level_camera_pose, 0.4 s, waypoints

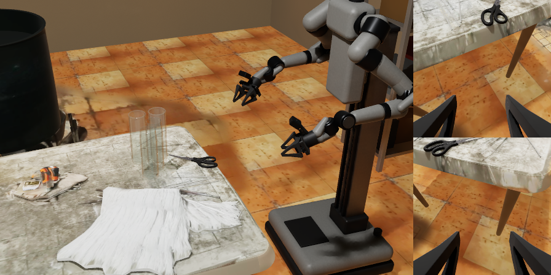R 146 1011 2088, -62 52 -59, -69 0 72, 51. L 295 1015 1672, -85 52 10, 12 0 99, 51. Base. Camera 1120, 0 50 87, 100 0 0
R537753772438552441431500572051 L574754668415552510512500599051 B500500500

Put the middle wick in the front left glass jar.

R537753772438552442432501573050 L574754668415552510511500599050 B519491505
